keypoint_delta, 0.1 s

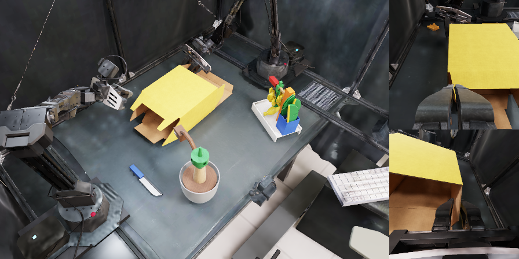R -63 847 986, -72 35 -60, -69 -27 67, 6. L -233 750 775, 57 53 63, 73 1 -68, 0. Camera 918, 0 78 63, 100 0 0

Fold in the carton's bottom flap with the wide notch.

R500501502494499506503502499 L503512498502500498502500498
